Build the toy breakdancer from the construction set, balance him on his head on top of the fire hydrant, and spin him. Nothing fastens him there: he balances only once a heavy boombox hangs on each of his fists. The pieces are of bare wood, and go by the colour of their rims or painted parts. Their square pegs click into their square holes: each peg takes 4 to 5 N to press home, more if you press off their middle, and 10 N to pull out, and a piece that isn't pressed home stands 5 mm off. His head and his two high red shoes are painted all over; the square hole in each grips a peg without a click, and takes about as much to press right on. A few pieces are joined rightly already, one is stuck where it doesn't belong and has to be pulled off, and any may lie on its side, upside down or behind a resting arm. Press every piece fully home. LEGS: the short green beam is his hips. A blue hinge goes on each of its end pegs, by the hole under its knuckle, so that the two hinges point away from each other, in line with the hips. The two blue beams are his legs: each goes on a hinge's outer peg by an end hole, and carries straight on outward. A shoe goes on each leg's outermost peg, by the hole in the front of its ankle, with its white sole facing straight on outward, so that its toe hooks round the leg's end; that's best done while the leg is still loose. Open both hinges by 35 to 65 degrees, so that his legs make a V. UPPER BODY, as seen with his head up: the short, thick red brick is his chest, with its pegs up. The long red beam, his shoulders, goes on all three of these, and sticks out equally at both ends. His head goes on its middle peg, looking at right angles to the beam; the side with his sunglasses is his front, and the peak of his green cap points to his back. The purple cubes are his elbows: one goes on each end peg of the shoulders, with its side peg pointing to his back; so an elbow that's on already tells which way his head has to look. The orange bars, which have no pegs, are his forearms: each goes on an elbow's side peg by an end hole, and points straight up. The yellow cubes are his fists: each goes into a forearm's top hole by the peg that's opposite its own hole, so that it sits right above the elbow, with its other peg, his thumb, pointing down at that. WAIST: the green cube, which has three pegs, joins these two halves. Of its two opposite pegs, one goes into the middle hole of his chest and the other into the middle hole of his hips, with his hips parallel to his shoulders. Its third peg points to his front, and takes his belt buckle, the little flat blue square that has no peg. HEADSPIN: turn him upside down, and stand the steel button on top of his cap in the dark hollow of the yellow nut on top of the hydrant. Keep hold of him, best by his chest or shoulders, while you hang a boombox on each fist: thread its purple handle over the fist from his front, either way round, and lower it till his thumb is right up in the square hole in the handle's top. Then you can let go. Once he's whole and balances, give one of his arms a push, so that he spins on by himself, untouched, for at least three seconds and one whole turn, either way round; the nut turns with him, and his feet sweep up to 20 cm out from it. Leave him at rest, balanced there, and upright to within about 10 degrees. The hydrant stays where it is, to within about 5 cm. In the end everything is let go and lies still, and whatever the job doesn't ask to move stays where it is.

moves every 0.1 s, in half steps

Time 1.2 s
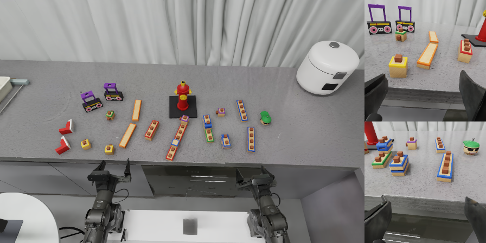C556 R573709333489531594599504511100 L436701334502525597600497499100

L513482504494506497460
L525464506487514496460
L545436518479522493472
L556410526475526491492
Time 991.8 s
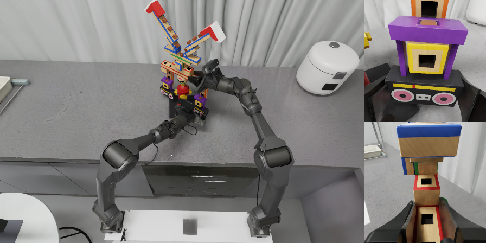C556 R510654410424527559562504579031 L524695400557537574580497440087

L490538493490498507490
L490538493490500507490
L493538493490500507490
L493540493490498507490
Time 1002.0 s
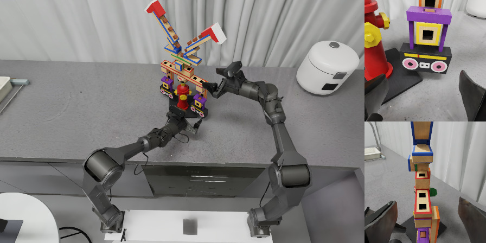C556 R528644399426525562564500577083 L514694388555541573581497441100

R494520500493494501500
R494520500493494501500
R492520500493496501500
R492520500493496501500
R492520500493496501500
R493520501493496501500
R493520501493496501500
R493520501493496501500
R493520501493496501500
R493520501493496501500
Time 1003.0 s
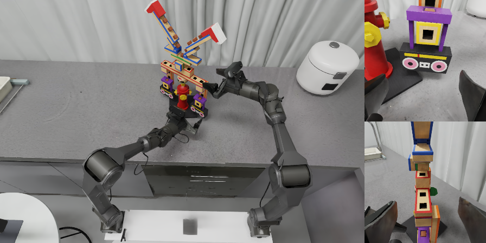C556 R528644398425525562564501577083 L514694388555542573581497441100

R493518501494496500500
R493516501494496500500
R494512503
R496510504
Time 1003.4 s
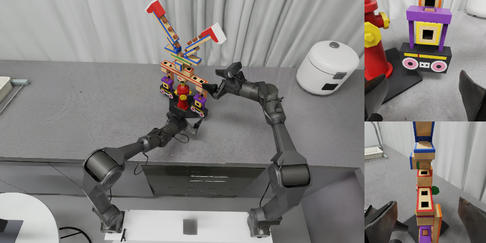C556 R527645398424525560563502578083 L514694388555542573581497441100

R496510504
R497508503
R497506503
R497506503
R497506503
R497506503
R497506503
R497506503
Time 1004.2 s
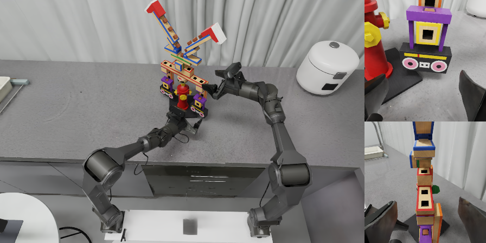C556 R527646398424526560563503578083 L514694388555542573581497441100

R499502501
hold
hold
hold
R501502504501500499460 L481470510504496496500
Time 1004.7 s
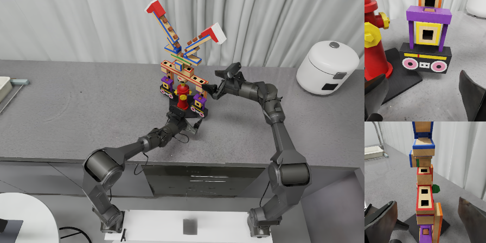C556 R527647398424526560562503578076 L514694388555542573581497441100

R503504509500498497460 L461438521511492492500
R505510514499498493460 L432388530520484486500
R511514517497498491460 L409348535529480481500
R517516520497498489462 L396330528533476479500
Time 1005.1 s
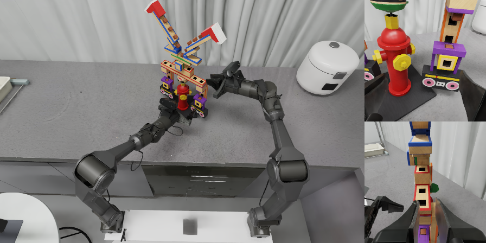C556 R527648400424529558561502579012 L504678393551531581585497448100

R519518520496498487478 L391328519533476479500
R519518520496500487500 L388334505536476482500
R518518519496500490500 L384338495534476484500
R519518517496500490500 L383344482536476485500
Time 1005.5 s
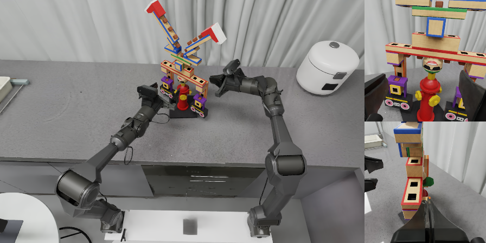C556 R530651404425535556560501580000 L486652394541510591591497459100

R519518517496500490500 L382344472536476485500
R521520516496502490500 L385352458536476488500
R521520516497502491500 L386356448537476489500
R520520515499502493500 L391364436536476491500
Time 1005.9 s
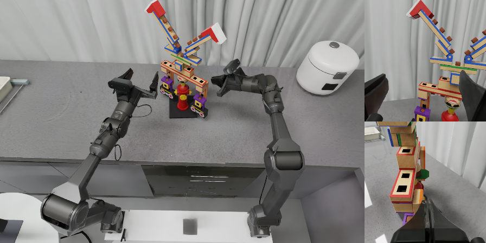C556 R532656406426540554559501580000 L466627387528487595596497471100

R518520513499502493500 L392368429535476494500
R518520513499502493500 L400374416537476495500
R517518512499502493500 L404384409534476495500
R518518510499504493500 L413394398533476496500
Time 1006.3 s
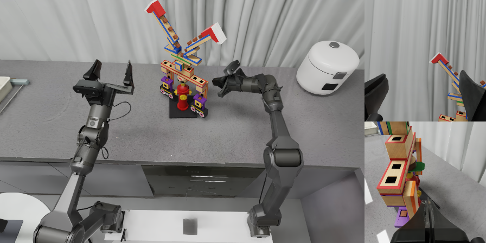C556 R534660408427543553560502580000 L449604370514465592599499485100

R517518509499504493500 L420402394531474498500
R517520509500502494500 L435456418507476502500
R515522510500502494500 L446508447482478504500
R514524512499502493500 L472582511453488503500
